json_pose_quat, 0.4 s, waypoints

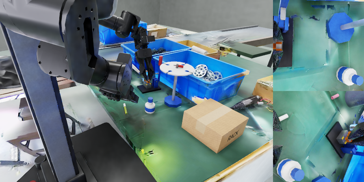R 144 -51 70, 59 39 -71, 55 -83 0, 24. L 346 78 66, -11 -49 -86, -97 22 0, 15. Camera -246 -626 523, 51 70 -50, 81 -59 0
{"right": {"position": [0.144, -0.051, 0.070], "rotation": [0.111, -0.884, -0.268, -0.367], "gripper": 0.024}, "left": {"position": [0.346, 0.078, 0.066], "rotation": [0.203, 0.601, -0.756, 0.162], "gripper": 0.015}}

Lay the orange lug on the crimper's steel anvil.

{"right": {"rotation": [0.112, -0.884, -0.267, -0.366]}, "left": {"position": [0.347, 0.076, 0.065], "rotation": [0.200, 0.598, -0.760, 0.160], "gripper": 0.012}}
